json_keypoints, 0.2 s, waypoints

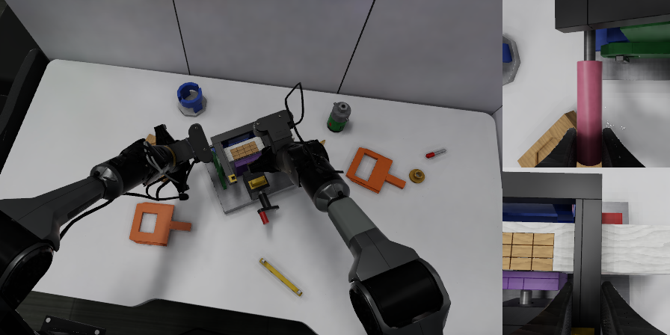R 457 -35 98, 42 27 -87, 53 -85 -1, 18. L 424 166 79, 45 -4 -89, -79 -49 -38, 17. Camera 101 -46 870, 38 6 -92, 16 -99 0
{"right": {"points": [406.3, -67.8, 202.3, 446.9, -19.3, 98.5, 467.0, -51.5, 98.3]}, "left": {"points": [369.3, 169.9, 186.3, 409.3, 156.6, 72.4, 438.3, 174.5, 86.5]}}

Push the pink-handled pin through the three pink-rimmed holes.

{"right": {"points": [406.9, -67.3, 202.6, 451.9, -26.2, 98.7, 462.5, -43.2, 98.5]}, "left": {"points": [375.6, 159.2, 186.5, 422.2, 149.8, 75.8, 437.9, 159.5, 83.4]}}
